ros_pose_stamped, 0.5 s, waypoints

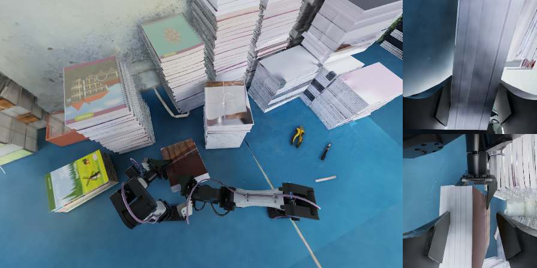R 120 228 144, 19 93 -32, 54 18 83, 73. L 240 297 68, 72 -64 -27, 42 9 90, 60. Camera -7 116 921, 45 1 -89, -2 -100 -2
right_pose: {position: {x: 0.1203, y: 0.2277, z: 0.1435}, orientation: {x: -0.285, y: -0.761, z: -0.576, w: 0.089}}
right_gripper: {position: 0.0732}
left_pose: {position: {x: 0.2401, y: 0.2966, z: 0.0684}, orientation: {x: 0.660, y: 0.447, z: 0.148, w: 0.586}}
left_gripper: {position: 0.0597}

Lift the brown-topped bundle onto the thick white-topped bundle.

right_pose: {position: {x: 0.1060, y: 0.1920, z: 0.1323}, orientation: {x: -0.330, y: -0.775, z: -0.524, w: 0.123}}
right_gripper: {position: 0.0867}
left_pose: {position: {x: 0.2432, y: 0.3008, z: 0.0664}, orientation: {x: 0.665, y: 0.448, z: 0.161, w: 0.576}}
left_gripper: {position: 0.0220}
